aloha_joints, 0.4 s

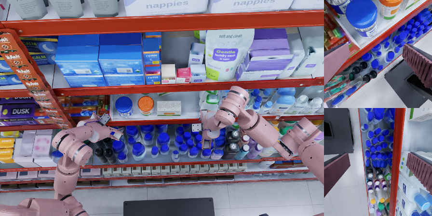R joints -41 89 60 -94 28 116 -34, 382 -125 97, 22 7 -97, 97 -1 22, 81. L joints -101 -112 121 -133 14 113 3, 421 212 115, 45 -32 -83, -62 -78 -4, 78. Camera 0 39 1188, 41 -1 -91, -4 -100 0
[-1.758, -1.957, 2.104, -2.325, 0.242, 1.977, 0.054, 0.96, -0.719, 1.557, 1.043, -1.647, 0.483, 2.024, -0.585, 1.00]

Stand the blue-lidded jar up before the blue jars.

done
